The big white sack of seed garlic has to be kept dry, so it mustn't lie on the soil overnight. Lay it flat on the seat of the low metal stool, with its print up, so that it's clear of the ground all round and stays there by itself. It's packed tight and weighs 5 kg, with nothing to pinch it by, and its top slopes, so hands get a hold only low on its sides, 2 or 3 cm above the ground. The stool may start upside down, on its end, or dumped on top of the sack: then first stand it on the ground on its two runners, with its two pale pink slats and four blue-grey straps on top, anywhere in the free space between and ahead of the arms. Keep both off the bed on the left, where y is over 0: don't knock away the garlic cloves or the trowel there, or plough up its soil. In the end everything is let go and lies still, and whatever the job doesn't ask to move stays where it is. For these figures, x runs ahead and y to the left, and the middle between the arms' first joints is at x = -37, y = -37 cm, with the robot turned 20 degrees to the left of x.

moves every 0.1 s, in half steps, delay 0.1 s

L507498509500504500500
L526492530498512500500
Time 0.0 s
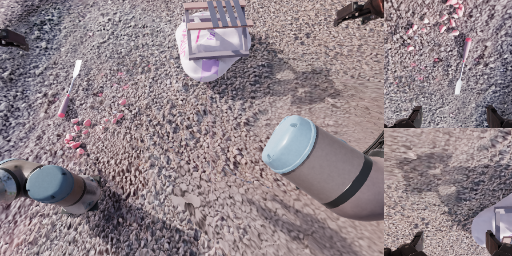C563 R624619404493587548400497491088 L360618376496588548401501490087

L560486564496526502500
L601476606496544502500
L646474645494560502500
L693478680494578502500
L662484648496564502500
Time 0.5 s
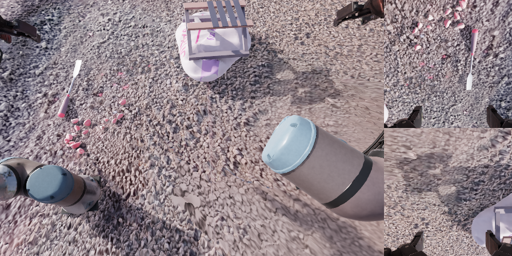C563 R624619404493587548400497491088 L370616388503589546400500506087

L698494667496574502500
L736508681496584502500
L696510647498568502500
L739528662498580500500
L680526617500558500500
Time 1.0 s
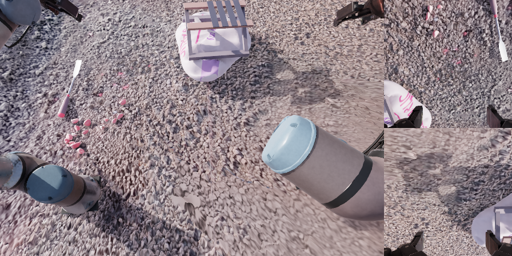C563 R624619404493587548400497491088 L400615413519590539410500544087

L727546633500572498500
L675538597500554498500
L726560613502570496500
L770584618504580496500
L726572593504566496500
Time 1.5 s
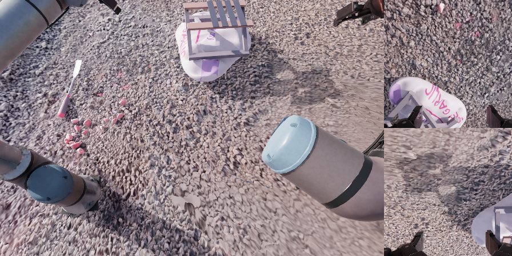C563 R624619404493587548400497491088 L431621431531590530430500571087

L754594591504574494500
L686572562504554496500
L708590557504560494500
L719602550504562494500
L726612542505564492500
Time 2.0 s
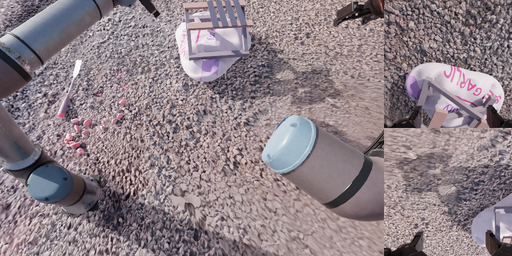C563 R624619404493587548400497491088 L465634444542589519459500591087

L708608531505558492500
L663588520504544494500
L608560510504530496500
L564536505502518496500
L534518502502510498500
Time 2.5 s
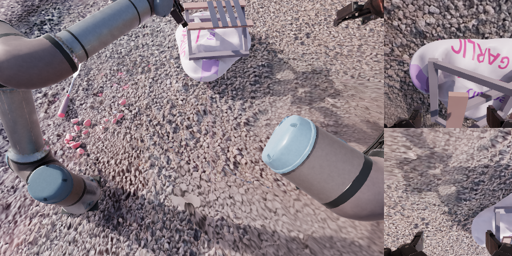C563 R624619404493587548400497491088 L492648448548587509484499599087

L516508501
L508504501
L504502500
hold
hold
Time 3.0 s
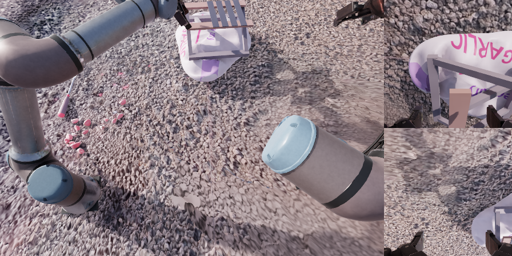C563 R624619404493587548400497491088 L495649449549587508487498599087

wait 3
L506510504498498500490
L510518507498498500490
L513526509498500500490
L515530509
L515530509500500500495
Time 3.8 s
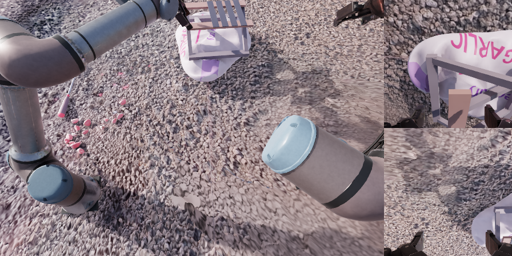C563 R624619404493587548400497491088 L496651449549587508487498599080

L515528509
L515526509
L513524509
L511524509
L510520507
